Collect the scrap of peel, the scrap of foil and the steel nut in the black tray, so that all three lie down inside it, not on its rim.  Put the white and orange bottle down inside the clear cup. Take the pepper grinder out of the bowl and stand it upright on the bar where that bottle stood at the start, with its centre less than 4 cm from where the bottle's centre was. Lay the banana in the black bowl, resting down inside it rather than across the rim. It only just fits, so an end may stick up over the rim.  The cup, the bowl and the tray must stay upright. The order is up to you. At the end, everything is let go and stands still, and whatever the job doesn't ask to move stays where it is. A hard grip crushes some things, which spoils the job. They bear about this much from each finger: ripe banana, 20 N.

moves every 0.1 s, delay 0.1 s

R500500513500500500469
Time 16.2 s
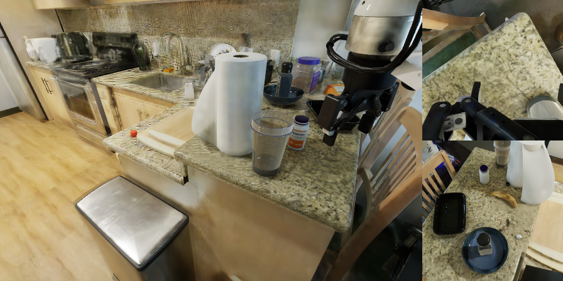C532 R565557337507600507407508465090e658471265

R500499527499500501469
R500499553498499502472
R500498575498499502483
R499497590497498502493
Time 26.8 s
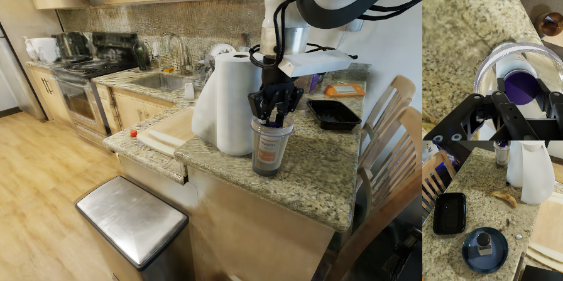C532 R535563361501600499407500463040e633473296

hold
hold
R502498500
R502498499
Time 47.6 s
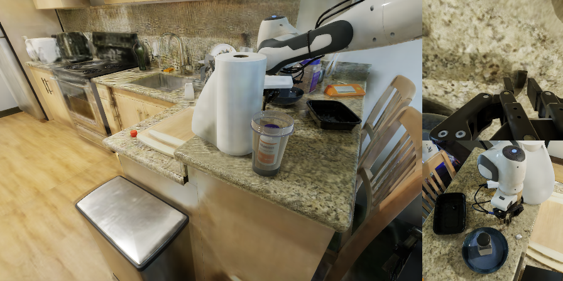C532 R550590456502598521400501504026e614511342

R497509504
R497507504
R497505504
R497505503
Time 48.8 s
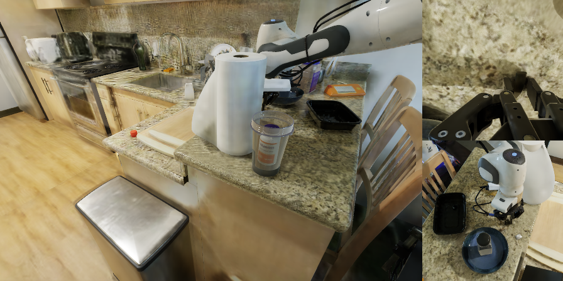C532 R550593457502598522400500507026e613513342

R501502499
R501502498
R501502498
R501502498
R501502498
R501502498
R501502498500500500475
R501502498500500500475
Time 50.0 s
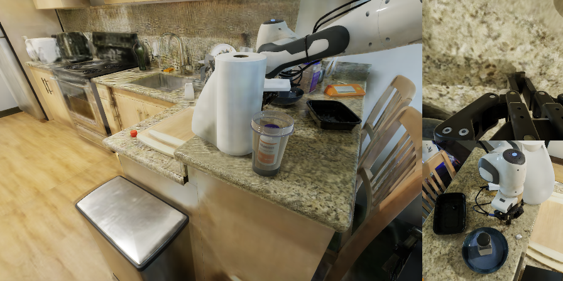C532 R550593457502598522400500507014e613513343

R500491498
R500483496
R500479495
R500476495
R501478495
R502479495
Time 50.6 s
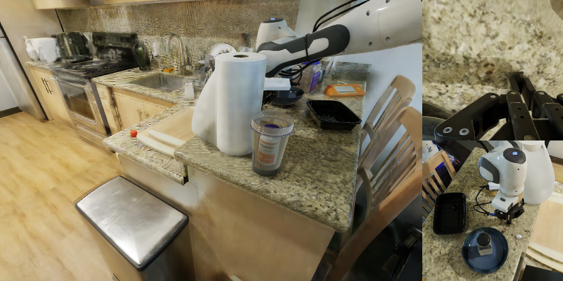C532 R549591457501598522400500506013e613513342

R502481495
R502482495
R502483495
R502483495
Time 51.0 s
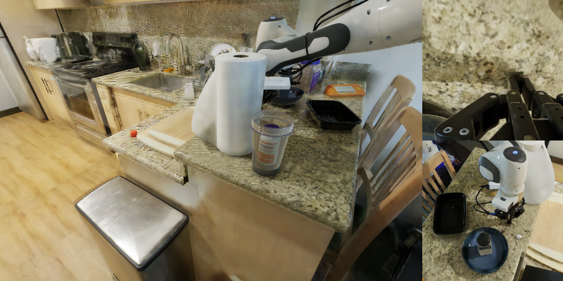C532 R549591457501598522400500506013e613513342

R502484495
R502489496
R501495497
R501501498
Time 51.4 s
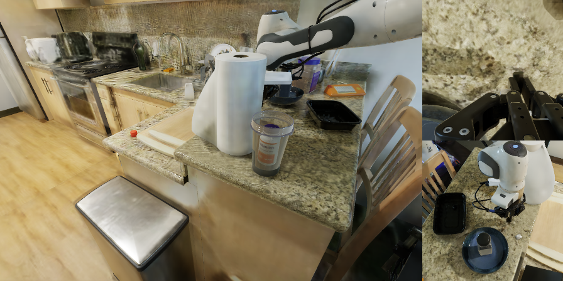C532 R549586456501597522400500507013e614511341

R501505498
R501505499
R501502500
hold
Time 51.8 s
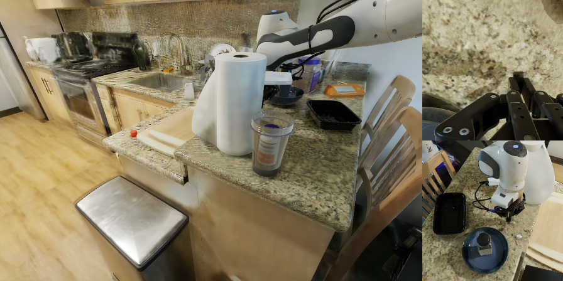C532 R550587455502598521400501507013e614510341

R500499502
R500498502
R500499502
R500500502
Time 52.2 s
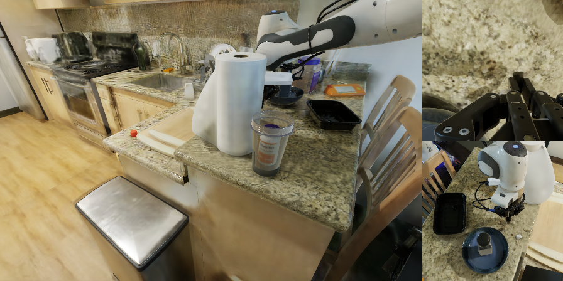C532 R550586455502598521400501507013e614510341

R500500502
R500501502
hold
hold
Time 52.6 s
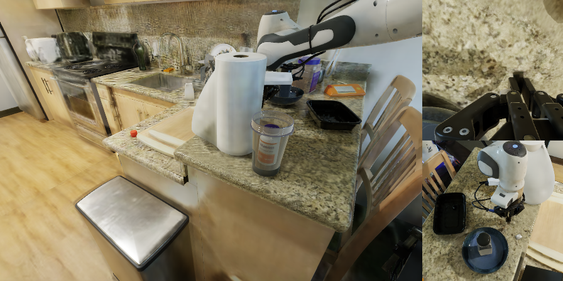C532 R550586456502598522400500507013e614510341

hold
hold
R498488496
R498476492500499500490
R504461483500497500490
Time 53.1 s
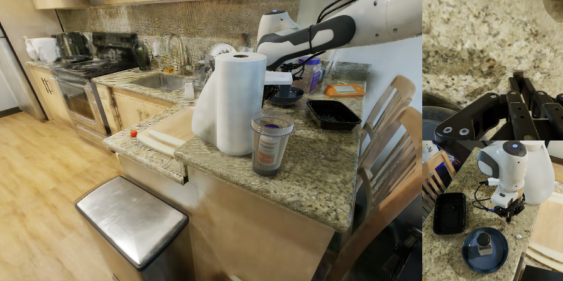C532 R549585456501597523400500506013e614509340

R512452475500496500490
R536458465499495499490
R556467458499494499490
R574485458499493499490
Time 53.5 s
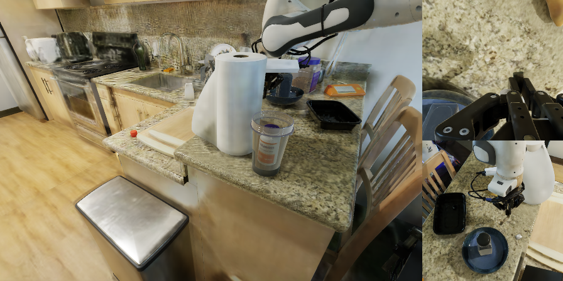C532 R552573452500597524400499504013e618500335

R585499458499493499490
R592509461498492499490
R594513464498492500490
R590513470498492501490
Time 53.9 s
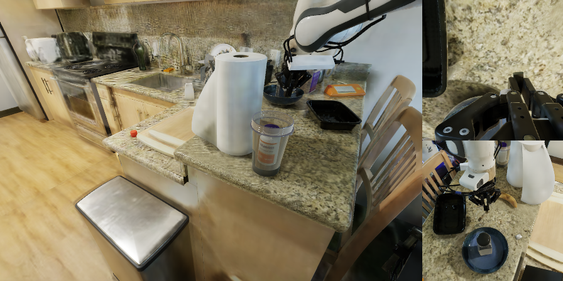C532 R577571443501597524400501500013e630484324

R585511476499493502490
R572510482499494502490
R560510487499494502490
R543513492500494502490
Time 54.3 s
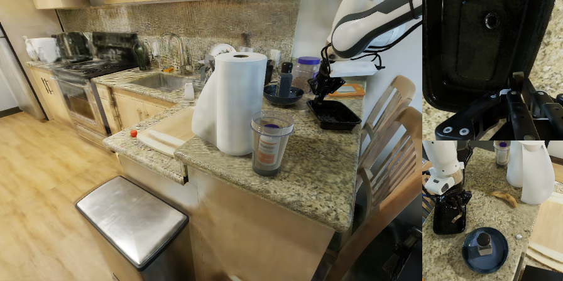C532 R604576438501597522400502496013e640477316

R530516496500494501490
R515519500500494501490
R504520503500495501490
R497519505500496502490
